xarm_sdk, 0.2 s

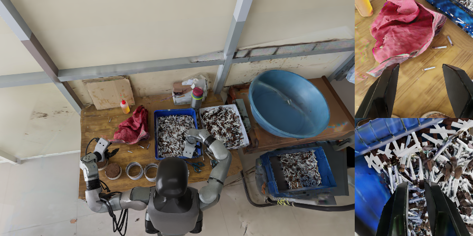R 304 -71 53, -3 4 -100, 25 97 3, 15. L 250 325 143, 68 -45 -57, -54 -84 1, 47. Camera -121 1 1166, 48 1 -88, 5 -100 2
right.set_servo_cartesian([303.8, -71.3, 53.4, 178.4, -2.1, 165.5])
right.set_gripper_position(156)
left.set_servo_cartesian([250.1, 325.0, 142.9, 178.9, -54.9, -31.9])
left.set_gripper_position(488)

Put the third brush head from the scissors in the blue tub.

right.set_servo_cartesian([303.5, -71.2, 56.1, 178.4, -2.1, 165.5])
right.set_gripper_position(167)
left.set_servo_cartesian([250.1, 325.0, 142.9, 178.8, -55.0, -31.9])
left.set_gripper_position(492)
